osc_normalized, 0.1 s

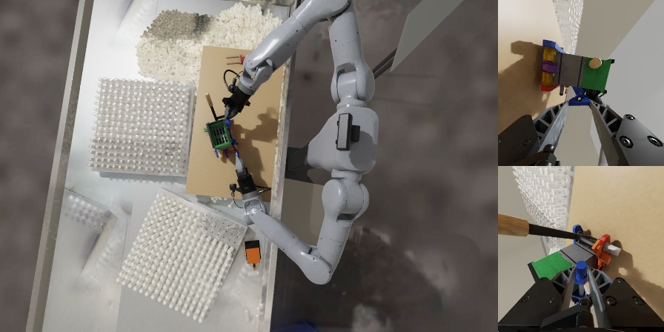R 454 -90 187, 43 64 -63, -65 -26 -71, 16. L 386 79 185, 39 -92 -2, 17 5 98, 35. Camera 334 175 1167, 1 -7 -100, -99 -10 0

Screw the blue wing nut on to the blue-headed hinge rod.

[0.000, 0.000, 0.000, 0.000, 0.000, 0.000, 1.00, -0.002, -0.008, 0.003, 0.000, 0.000, 0.000, 1.00]
